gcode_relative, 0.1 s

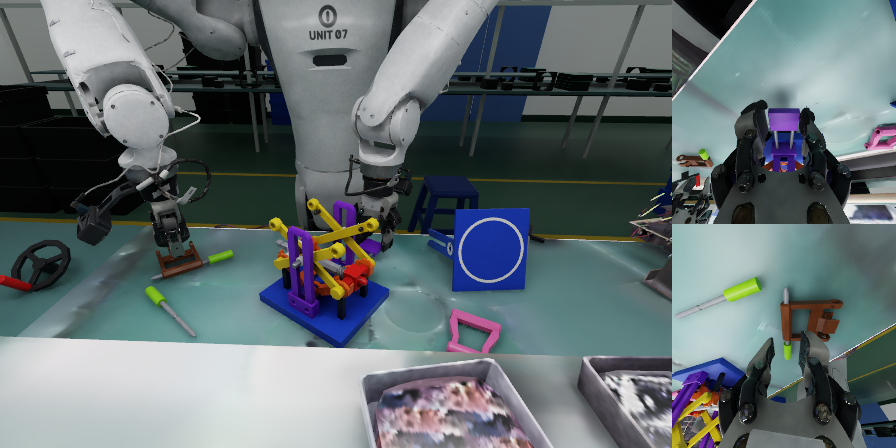R 341 -283 62, -5 -3 -100, -83 -56 5, 34. L 282 98 39, 1 -1 -100, 59 80 0, 41. Camera 844 18 394, -87 0 -49, 0 100 0

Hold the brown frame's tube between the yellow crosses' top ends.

T1 G91 G1 X0.0 Y0.0 Z0.0 A0.0 B0.0 C0.0 S33.4
T2 G91 G1 X2.2 Y-1.7 Z0.0 A0.0 B0.0 C0.0 S0.0
